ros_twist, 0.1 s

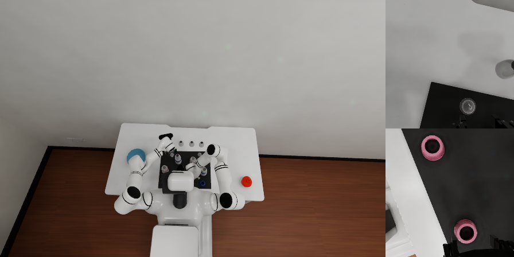R 197 -51 62, 1 0 -100, 94 -33 1, 56. L 405 109 93, 21 4 -98, 25 -97 1, 43. Camera -120 -47 1480, 47 0 -88, 1 -100 1

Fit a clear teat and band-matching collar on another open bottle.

right_twist: {linear: {x: 0.007, y: 0.013, z: -0.079}, angular: {x: 0.00, y: 0.00, z: 0.00}}
right_gripper: {position: 0.055}
left_twist: {linear: {x: 0.029, y: 0.014, z: -0.159}, angular: {x: 0.07, y: 0.05, z: 0.06}}
left_gripper: {position: 0.043}
